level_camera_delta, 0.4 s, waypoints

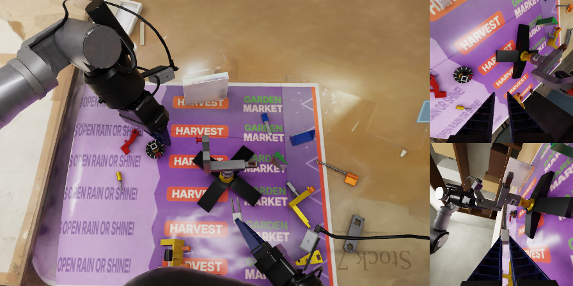R 54 756 99, -58 6 81, 29 95 13, 14. L -111 730 272, 40 88 -26, 74 -48 -47, 23. Camera 862, 0 94 34, 100 0 0

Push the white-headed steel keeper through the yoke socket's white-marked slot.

R484517527488510532486 L500500500500500500501
